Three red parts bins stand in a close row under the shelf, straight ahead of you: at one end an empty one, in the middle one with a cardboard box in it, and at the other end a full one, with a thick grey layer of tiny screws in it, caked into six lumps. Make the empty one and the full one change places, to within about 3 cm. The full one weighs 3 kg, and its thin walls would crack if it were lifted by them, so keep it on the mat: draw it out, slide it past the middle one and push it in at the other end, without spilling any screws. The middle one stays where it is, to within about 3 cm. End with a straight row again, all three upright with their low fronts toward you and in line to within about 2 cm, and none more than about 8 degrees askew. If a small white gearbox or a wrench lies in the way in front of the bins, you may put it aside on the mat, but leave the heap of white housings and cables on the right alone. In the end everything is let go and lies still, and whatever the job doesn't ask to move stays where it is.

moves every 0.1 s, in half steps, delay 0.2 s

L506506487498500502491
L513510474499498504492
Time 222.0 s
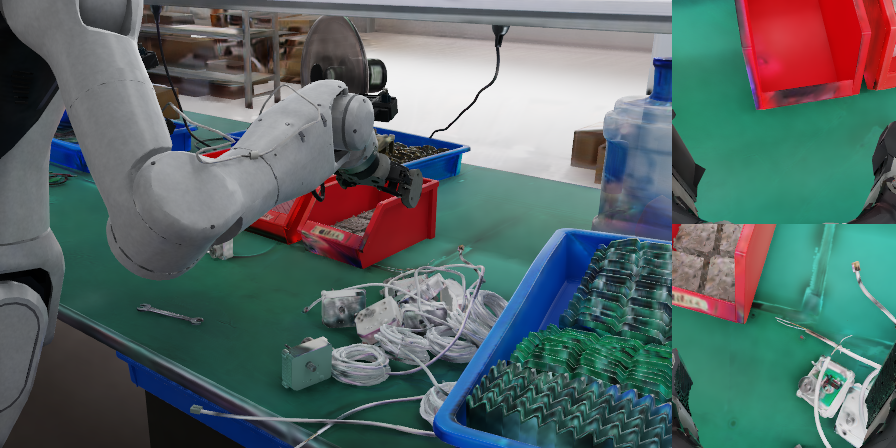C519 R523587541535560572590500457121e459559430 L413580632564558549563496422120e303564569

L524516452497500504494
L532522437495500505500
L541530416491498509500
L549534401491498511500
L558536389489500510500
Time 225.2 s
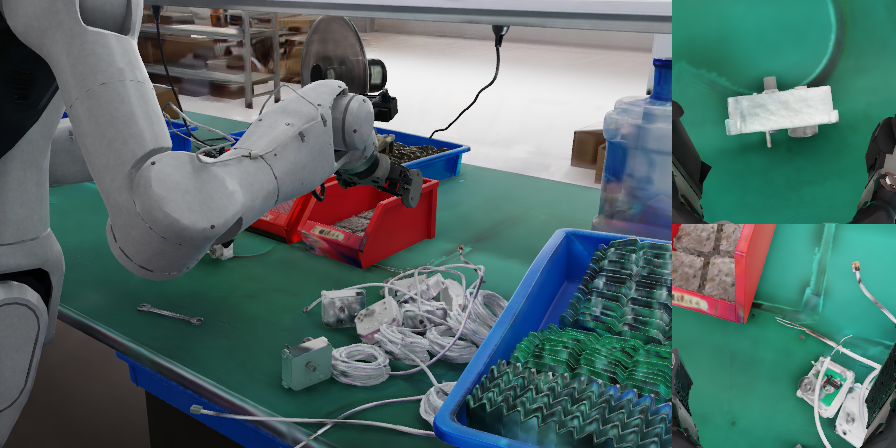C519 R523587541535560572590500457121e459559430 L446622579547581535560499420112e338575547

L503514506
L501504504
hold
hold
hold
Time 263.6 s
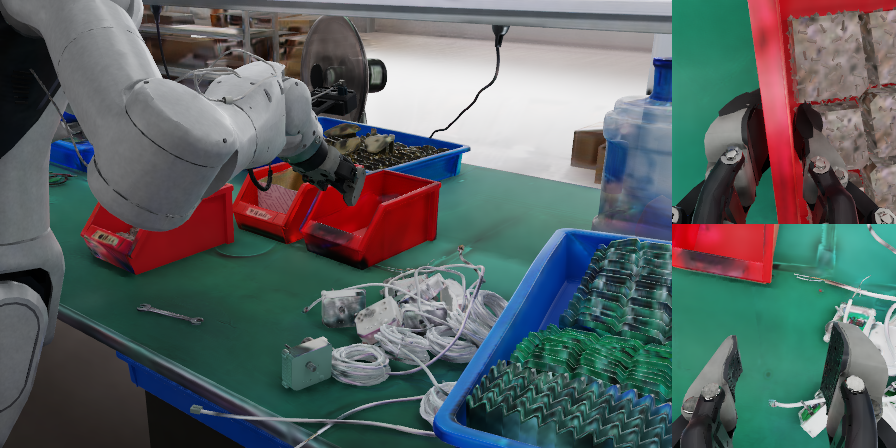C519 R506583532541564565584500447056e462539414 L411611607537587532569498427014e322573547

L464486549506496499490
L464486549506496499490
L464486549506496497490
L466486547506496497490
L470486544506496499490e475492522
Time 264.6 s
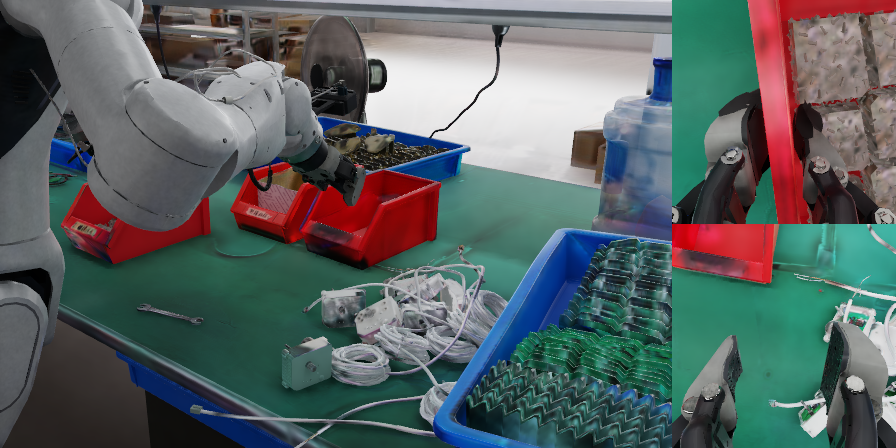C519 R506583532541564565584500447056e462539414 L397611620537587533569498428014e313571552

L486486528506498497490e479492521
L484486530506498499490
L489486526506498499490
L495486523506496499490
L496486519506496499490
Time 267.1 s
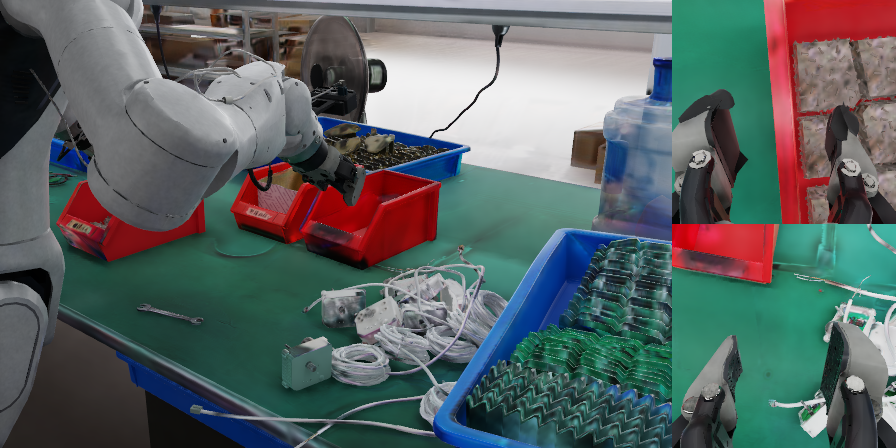C519 R506583532541564565584500447056e462539414 L394602622548574547571500429059e302566547

L483498418544542524500
L486516413543548537500
L488526413544548543500
L490524412544548543500
L488528411538550545500
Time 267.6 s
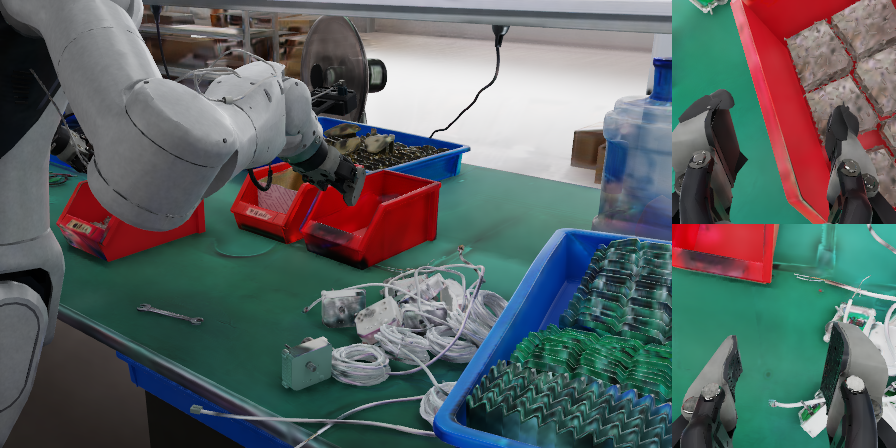C519 R506583532541564565584500447056e462539414 L389596607555558560537548420059e282550541

L484534411533550548500
L479538420522548547500
L476542425514544549500
L476536441510534543500
L483530450505528536500
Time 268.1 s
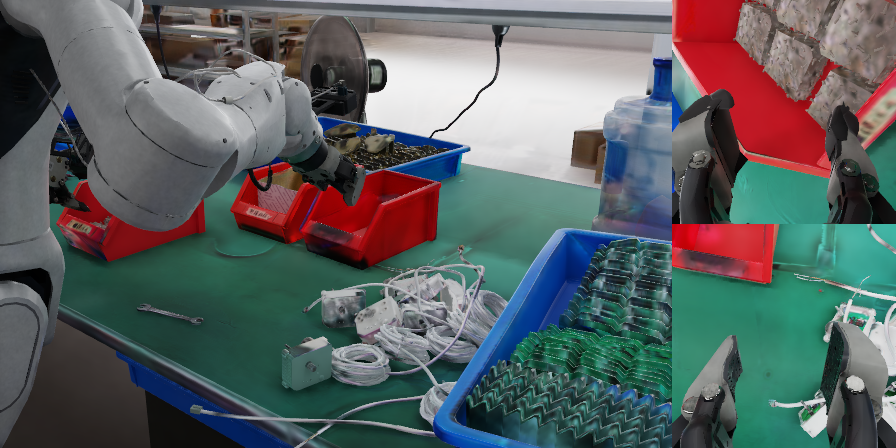C519 R506583532541564565584500447056e462539414 L385605587554565553476572435059e275542549

L490518467503520524500
L493512477502512514500
L498504488501504506500
L501502496
hold
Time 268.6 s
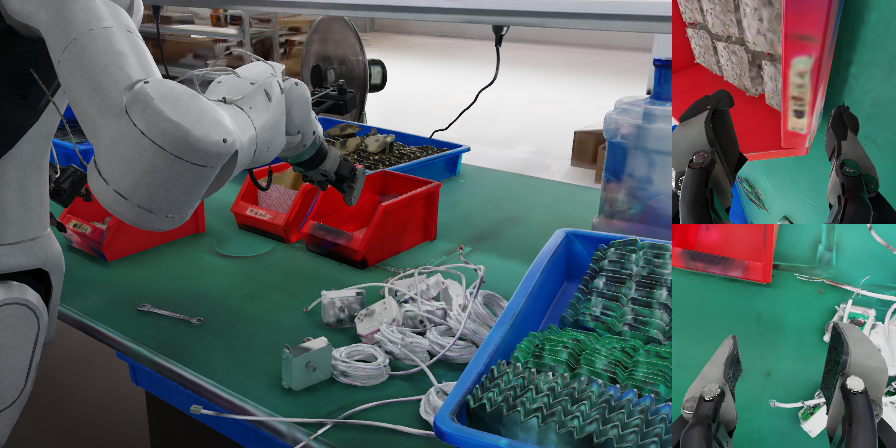C519 R506583532541564565584500447056e462539414 L381610580548574547452567443059e275542553

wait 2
L502506500493500505500
L504514501485500512500
L512516513480498517500
L516520516476498519500
L519526522480498515500
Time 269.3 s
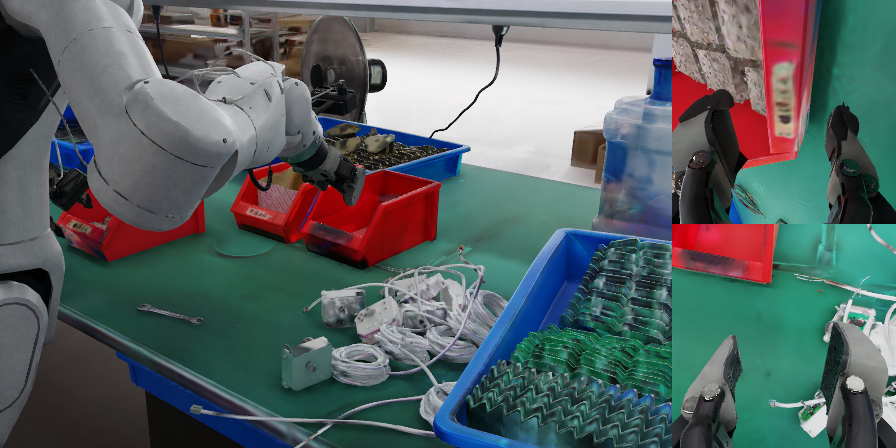C519 R506583532541564565584500447056e462539414 L381613578542581540447558439059e278545552

L517534524484498514500
L513532519487498512500e536532528
L512526517493498507500e525520539
L508514511
L503506504
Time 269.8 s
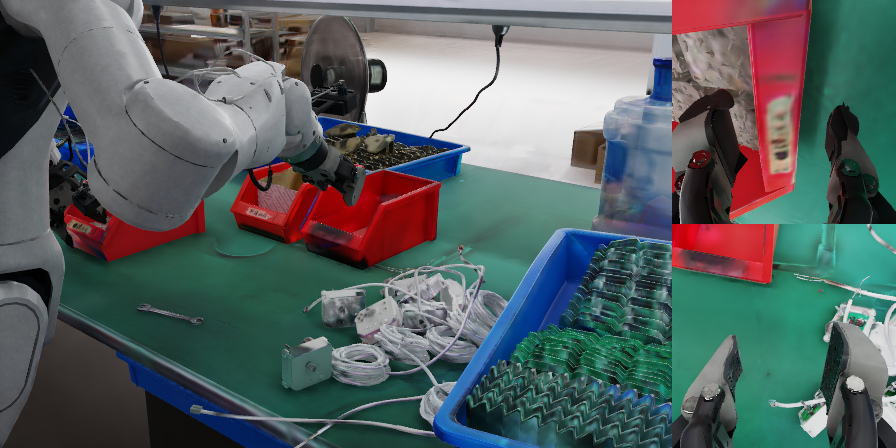C519 R506583532541564565584500447056e462539414 L385621582530592526441539430059e287556553

hold
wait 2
Le496492531
Le496484559
Le498478573
Le500476575
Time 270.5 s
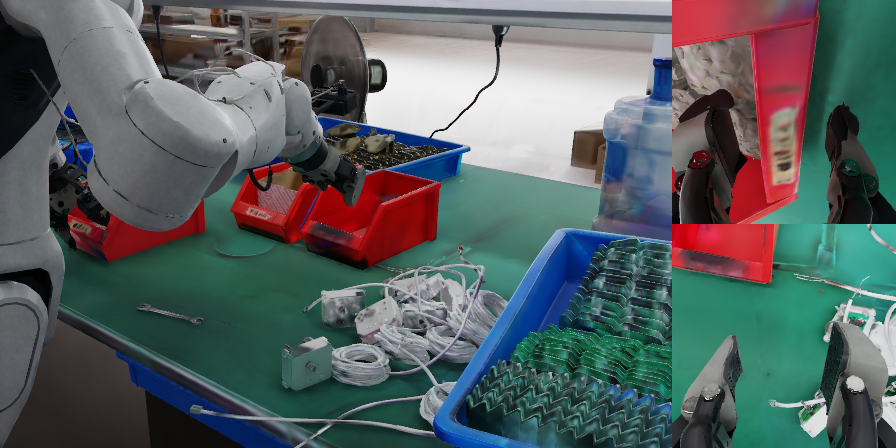C519 R506583532541564565584500447056e462539414 L385622582529592526441538429059e289556559

Le503470580
L494502501e507466586
L492502503e512462589
L490502503e516458589
L489502506e520454588
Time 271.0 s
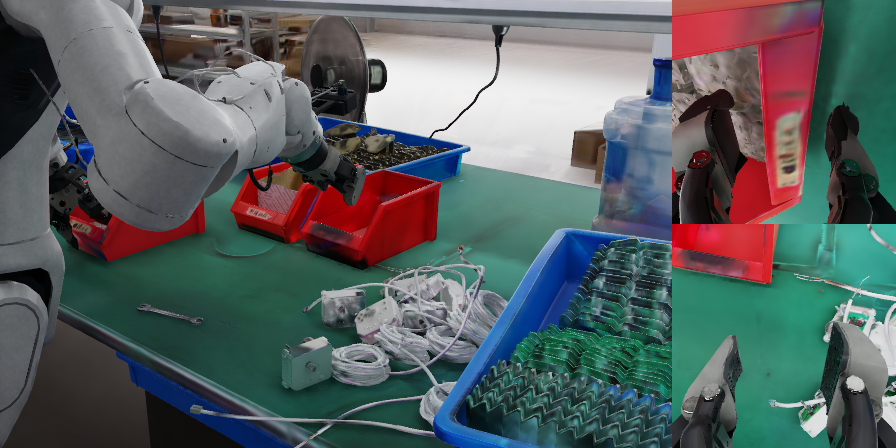C519 R506583532541564565584500447056e462539414 L386621582530592525440539430059e290552574

L487502506e524452588
L487502508e527450585
L487502508
L487502508
L486504504
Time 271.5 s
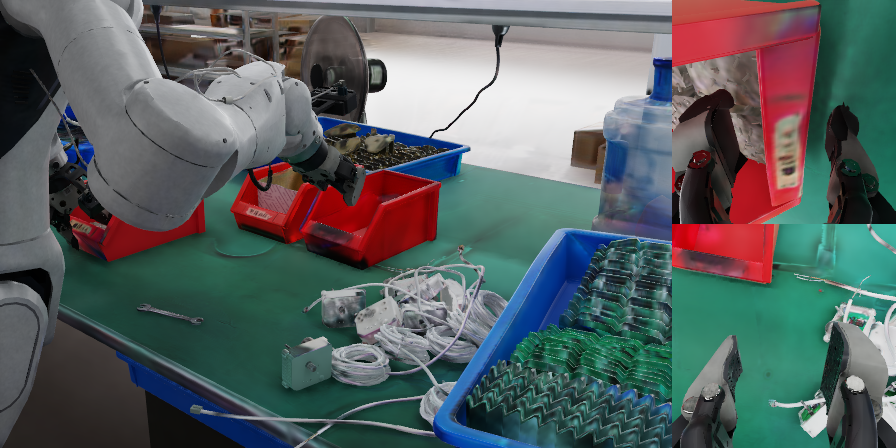C519 R506583532541564565584500447056e462539414 L387621582531592526439539431059e294545589

L490502503
L494502503
hold
hold
hold
